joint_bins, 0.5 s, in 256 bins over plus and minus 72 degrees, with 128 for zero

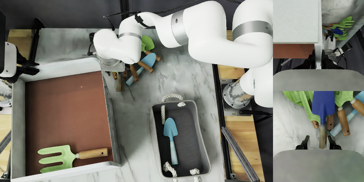R joints -7 26 -78 -5 52 88, 78 28 115, 7 0 -100, -5 -100 0, 40. L joints -27 -69 -30 25 69 -40, -40 244 395, 11 -63 -77, 98 18 0, 11. Camera -333 -72 1007, 34 0 -94, 1 -100 0

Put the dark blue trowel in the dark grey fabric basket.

129 129 136 127 119 130 115 128 128 128 128 128 128 0
